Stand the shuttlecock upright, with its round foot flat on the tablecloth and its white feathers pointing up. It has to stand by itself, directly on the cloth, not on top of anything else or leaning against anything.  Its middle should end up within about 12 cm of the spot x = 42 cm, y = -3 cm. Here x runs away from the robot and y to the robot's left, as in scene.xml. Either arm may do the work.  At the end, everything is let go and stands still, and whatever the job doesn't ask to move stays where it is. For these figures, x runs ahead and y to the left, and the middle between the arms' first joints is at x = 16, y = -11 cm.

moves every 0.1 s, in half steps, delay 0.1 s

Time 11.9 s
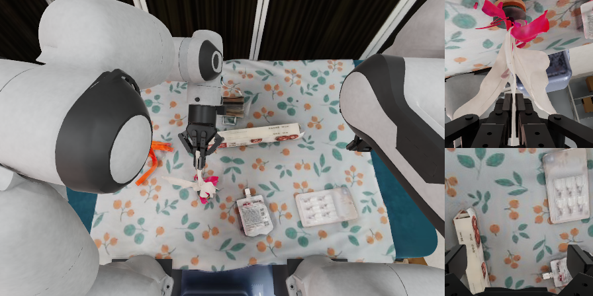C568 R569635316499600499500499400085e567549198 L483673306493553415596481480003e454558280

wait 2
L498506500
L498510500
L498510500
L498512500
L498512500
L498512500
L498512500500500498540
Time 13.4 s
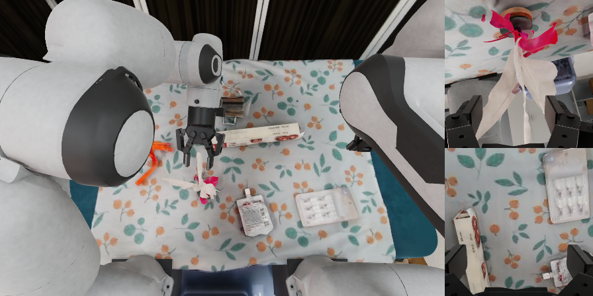C568 R569635316499600499500499400085e567549198 L482675307491553416596482479060e454559282

L504362598500500498518
L502392573500500498506
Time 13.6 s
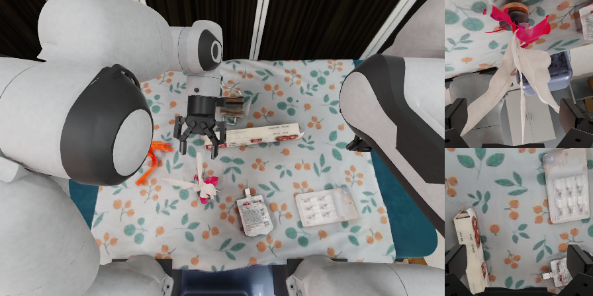C568 R569635316499600499500499400085e567549198 L483668313492553416596481479081e453559282

L500432542
L502468512
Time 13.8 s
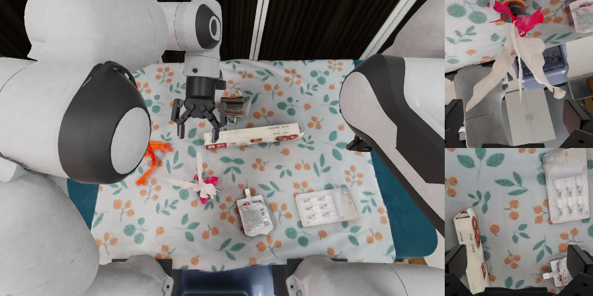C568 R569635316499600499500499400085e567549198 L483660320493555417596481479085e453559282

L501486496
L501490492493500503500
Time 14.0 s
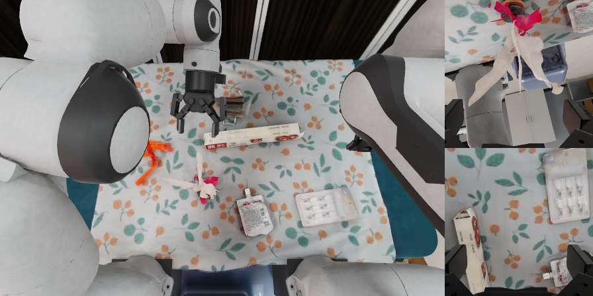C568 R569635316499600499500499400085e567549198 L483659321493555417596481479085e453560282

L501488494
L503486496
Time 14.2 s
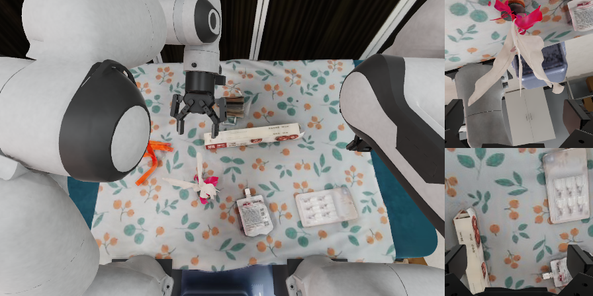C568 R569635316499600499500499400085e567549198 L482659321493554416596480479085e453560283

L504488501
L506490503
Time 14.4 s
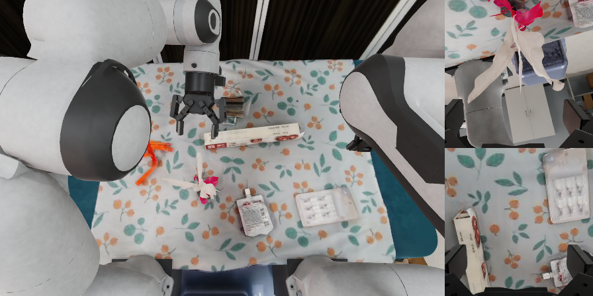C568 R569635316499600499500499400085e567549198 L482658320492553415596480479085e453560283

L504494503
L504496501
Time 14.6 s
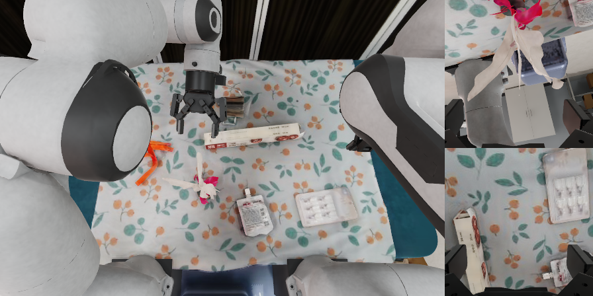C568 R569635316499600499500499400085e567549198 L483657320492553416596481479085e453560283

hold
hold
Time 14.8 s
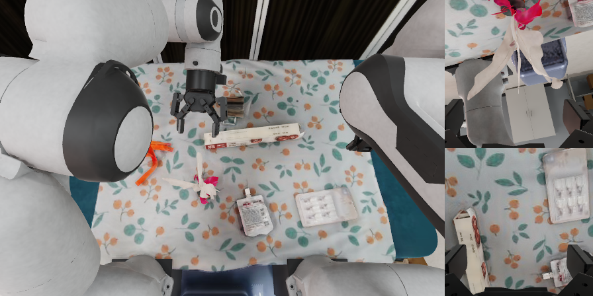C568 R569635316499600499500499400085e567549198 L483657321492553416596481479085e453560283

hold
hold
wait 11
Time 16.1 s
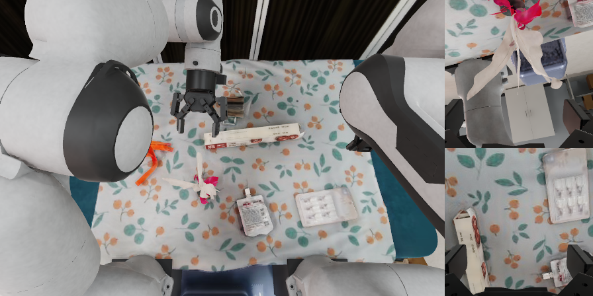C568 R569635316499600499500499400085e567549198 L483657321492553416596481479085e453560283

hold
hold
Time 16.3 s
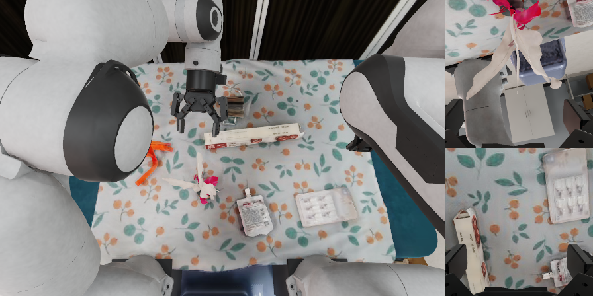C568 R569635316499600499500499400085e567549198 L483657321492553416596481479085e453560283

done
